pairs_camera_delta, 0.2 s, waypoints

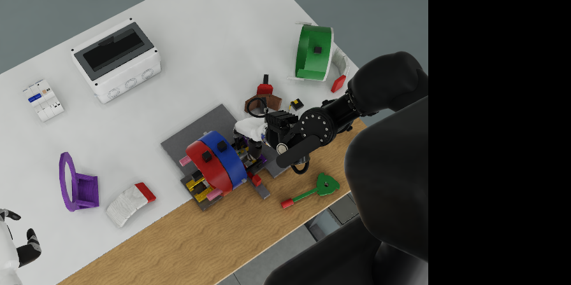R 71 26 1221, -52 73 45, -57 -69 45, 22, tips -110 116 151, -124 163 166, -106 114 121, -122 112 104, -143 110 95. L -343 149 903, 30 -40 86, -66 -74 -11, 25, tips 48 114 186, 51 175 197, 52 125 145, 71 130 131, 93 133 126. Camera 1173, 0 -42 -91

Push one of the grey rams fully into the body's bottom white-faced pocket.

R: position x=+2 y=-3 z=+1 rotation rx=-0.1 ry=+0.2 rz=+0.7 grip=-22 thumb thumb_x=+0 thumb_y=+0 thumb_z=+0 | L: position x=+0 y=+0 z=+0 rotation rx=+0.1 ry=+0.5 rz=-0.1 grip=+5 thumb thumb_x=+0 thumb_y=+1 thumb_z=+0 index index_x=+0 index_y=-1 index_z=+0
